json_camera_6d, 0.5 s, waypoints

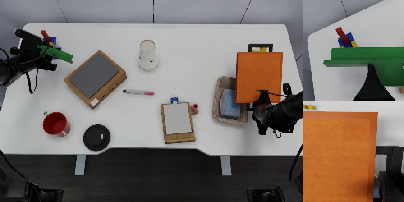R 376 31 829, 21 -7 98, -1 100 8, 11. L -368 -163 817, 10 -40 91, 92 38 7, 39. Camera 857, -1 -39 -92
{"right": {"position": [0.376, 0.031, 0.829], "rotation": [0.979, 0.023, -0.205, -0.008, 0.997, 0.077], "gripper": 0.011}, "left": {"position": [-0.368, -0.163, 0.817], "rotation": [0.376, -0.833, -0.406, 0.921, 0.384, 0.066], "gripper": 0.039}}

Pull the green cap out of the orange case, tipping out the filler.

{"right": {"position": [0.383, 0.042, 0.823], "rotation": [0.923, -0.041, -0.383, 0.061, 0.997, 0.041], "gripper": 0.000}, "left": {"position": [-0.412, -0.136, 0.875], "rotation": [0.252, -0.880, -0.402, 0.958, 0.286, -0.025], "gripper": 0.000}}
